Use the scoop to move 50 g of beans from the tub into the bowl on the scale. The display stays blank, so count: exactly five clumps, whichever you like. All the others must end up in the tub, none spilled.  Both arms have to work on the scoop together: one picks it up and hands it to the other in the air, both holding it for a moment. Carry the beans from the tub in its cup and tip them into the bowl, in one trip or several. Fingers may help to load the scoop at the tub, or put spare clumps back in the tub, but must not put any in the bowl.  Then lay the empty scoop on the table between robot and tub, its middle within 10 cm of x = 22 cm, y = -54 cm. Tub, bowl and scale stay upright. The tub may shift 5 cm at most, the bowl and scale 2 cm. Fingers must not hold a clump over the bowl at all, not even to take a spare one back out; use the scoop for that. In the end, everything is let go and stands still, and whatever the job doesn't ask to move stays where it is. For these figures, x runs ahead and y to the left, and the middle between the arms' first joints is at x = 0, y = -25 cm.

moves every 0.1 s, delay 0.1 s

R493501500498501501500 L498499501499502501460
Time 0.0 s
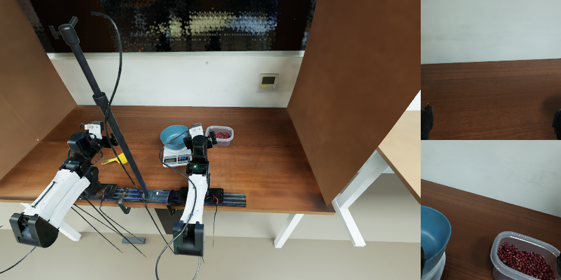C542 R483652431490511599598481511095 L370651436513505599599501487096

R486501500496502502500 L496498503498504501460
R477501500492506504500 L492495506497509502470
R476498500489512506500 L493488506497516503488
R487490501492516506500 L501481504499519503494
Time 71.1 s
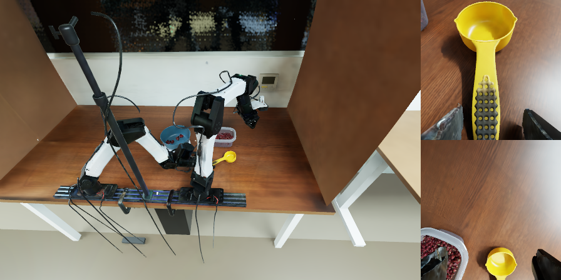C542 R545651443527596511532501405060 L499696419585543530533500406049

L495413499502500492500
L494432498501500494500
L494450498501500495500
L496469499501500497500
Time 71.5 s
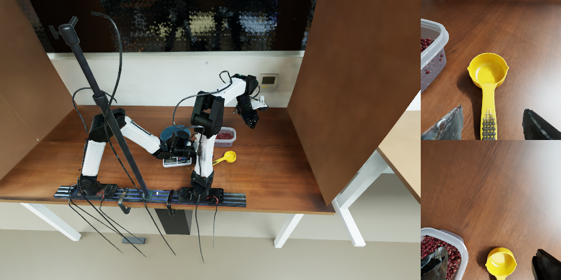C542 R545651443527596511532501405060 L498675418587538531533500406049

L497479499
L499481499
L500479499500500497500
L500479499500500496500
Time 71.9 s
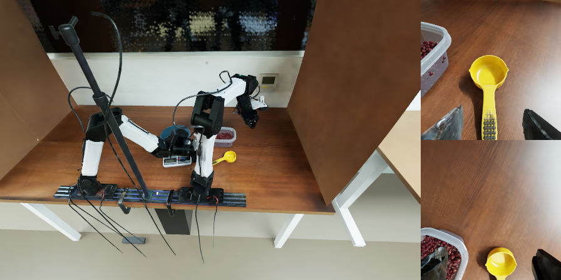C542 R545651443527596511532501405060 L497674418587539531533501406049

L500478499501500496500
L500480500501500496500
L501487500
L500496499
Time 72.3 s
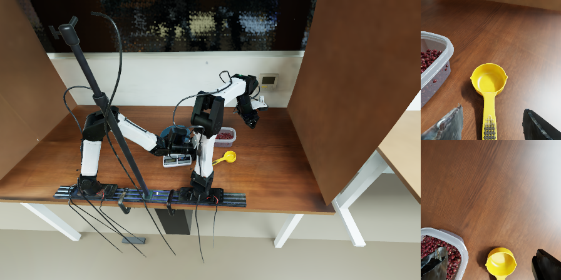C542 R545651443527596511532501405060 L497669418588537531533501406049

hold
hold
hold
hold
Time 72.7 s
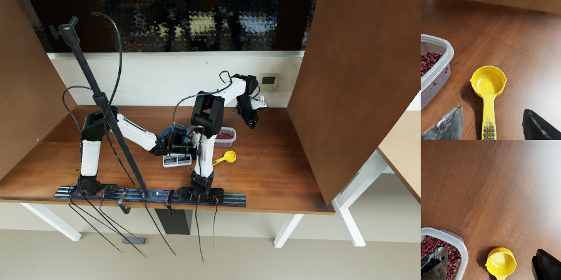C542 R545651443527596511532501405060 L497669418588536531533501406049

hold
hold
hold
hold
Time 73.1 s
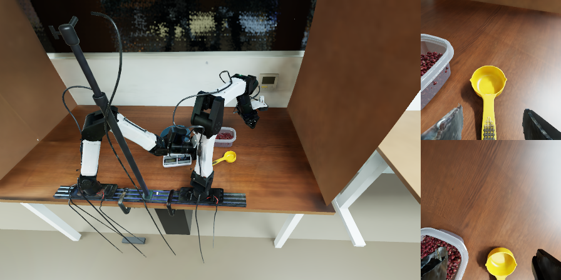C542 R545651443527596511532501405060 L497669418588536531533500406049

hold
hold
hold
hold
